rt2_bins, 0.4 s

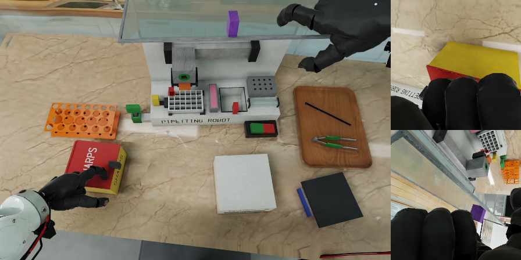R 498 -141 438, 4 42 -91, -79 -54 -29, 61, tips -47 -100 188, -28 -183 208, -24 -119 108, -11 -113 98, 0 -120 88. L 265 259 103, -13 -68 -72, 84 31 -45, 62, tips -65 115 201, -51 186 198, -32 128 106, -16 126 95, -5 130 83. Camera 164 13 777, 41 3 -91, 9 -100 1

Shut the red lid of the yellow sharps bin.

0 128 128 128 128 128 128 82 128 128 128 128 128 128 128 128 128 128 128 128 128 128 128 128 129 140 128 128 128 75 128 128 128 128 128 128 128 128 128 128 128 128 128 128 128
